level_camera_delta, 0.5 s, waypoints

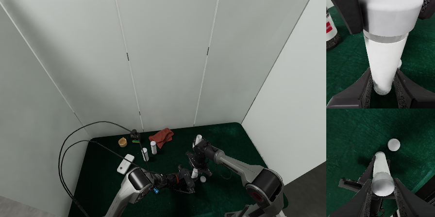R 162 831 339, 1 100 -2, 65 -2 -76, 34. L 161 928 339, 84 43 32, 36 0 -93, 31. Camera 975, -2 71 70, 100 3 0

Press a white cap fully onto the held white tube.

R500506500501500500466 L500500500500500500469
